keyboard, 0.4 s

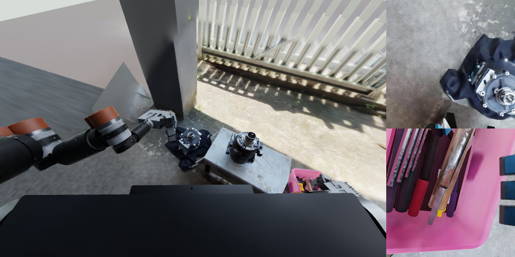R 748 817 158, 1 99 -16, -90 8 43, 70, tips -100 -54 142, -118 -139 144, -93 -158 142, -65 -173 139. L -120 566 390, 4 95 -32, -32 31 89, 109, tips -102 46 144, -137 175 141, -108 191 140, -76 201 139. Base. Camera 964, 0 79 61, 100 0 0

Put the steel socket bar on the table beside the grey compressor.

R> a12 f12 s15 l4 L> z4
